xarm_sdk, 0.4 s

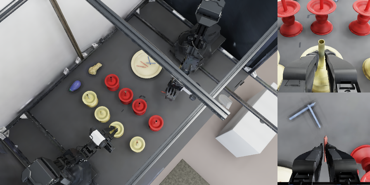R -77 -167 80, 6 22 -97, -35 92 19, 3. L -10 159 103, -3 -93 -37, -100 3 0, 9. Camera -250 230 1462, 20 -20 -96, -72 -69 0
right.set_servo_cartesian([-76.8, -167.5, 80.2, 169.2, 7.5, -160.8])
right.set_gripper_position(44)
left.set_servo_cartesian([-10.1, 159.1, 102.9, 179.7, -68.1, -91.5])
left.set_gripper_position(116)

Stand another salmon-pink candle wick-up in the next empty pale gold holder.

right.set_servo_cartesian([-74.8, -89.7, 137.3, 145.6, -16.6, -193.0])
right.set_gripper_position(0)
left.set_servo_cartesian([-10.1, 159.0, 103.3, 179.7, -68.1, -91.5])
left.set_gripper_position(0)
